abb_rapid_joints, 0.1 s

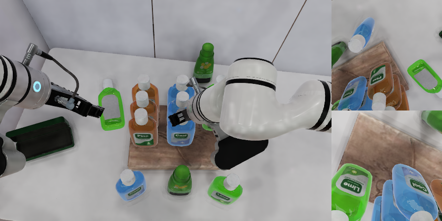R joints 79 97 -132 -87 -124 -80 54, 398 27 198, 37 20 -91, -49 87 -1, 31. L joints -40 -40 106 116 86 71 -30, 353 218 317, 37 -21 -91, 47 88 -2, 56. Camera 102 55 764, 48 2 -88, 4 -100 0
T_ROB_R: MoveAbsJ [79.3,96.7,-131.9,-86.6,-124.4,-79.5,54.4], vmax, fine, tool0;
T_ROB_R: g_MoveTo 31.3;
T_ROB_L: MoveAbsJ [-39.8,-40.3,106.3,116.3,85.9,71.3,-30.5], vmax, fine, tool0;
T_ROB_L: g_MoveTo 55.6;

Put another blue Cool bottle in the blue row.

T_ROB_R: MoveAbsJ [78.9,96.7,-132.0,-86.9,-124.7,-79.4,54.6], vmax, fine, tool0;
T_ROB_R: g_MoveTo 47.0;
T_ROB_L: g_MoveTo 56.1;
